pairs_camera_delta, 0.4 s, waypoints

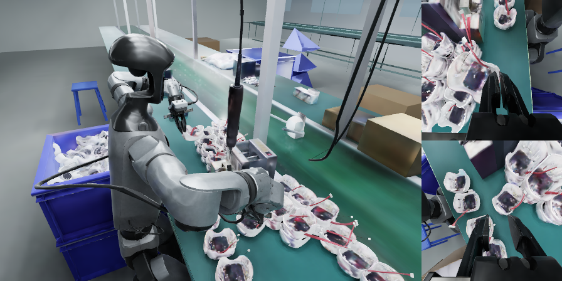R 93 185 632, -11 46 88, 98 21 1, 32. L -105 -35 931, 27 96 -7, -92 24 -30, 5. Camera 583, 0 -87 -50

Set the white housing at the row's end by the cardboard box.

R: position x=-29 y=-100 z=+46 rotation rx=-5.5 ry=-5.7 rz=-5.0 grip=+1 | L: position x=+39 y=+78 z=-120 rotation rx=-2.5 ry=+16.7 rz=+1.0 grip=-5
